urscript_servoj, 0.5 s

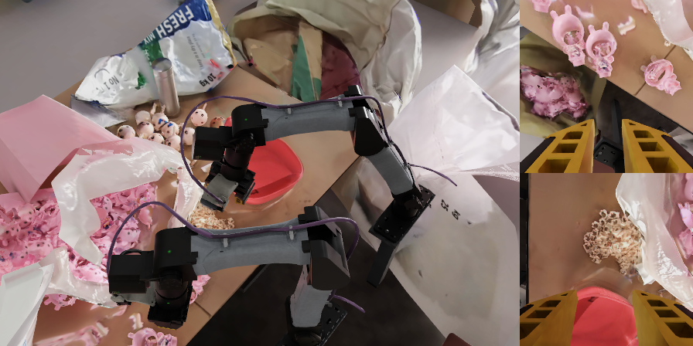R joints 45 122 117 -72 0 -60, 329 109 157, 15 15 -98, 95 24 19, 49. L joints 44 85 80 -77 1 10, 204 407 196, 12 9 -99, 55 -84 -1, 21. Camera -165 580 1137, 39 -46 -80, -77 -64 0
servoj([0.7867, 2.1310, 2.0388, -1.2584, 0.0013, -1.0521]) # right
rq_move(121) # right
servoj([0.7710, 1.4765, 1.3949, -1.3376, 0.0230, 0.1830]) # left
rq_move(198) # left

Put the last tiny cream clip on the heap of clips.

halt
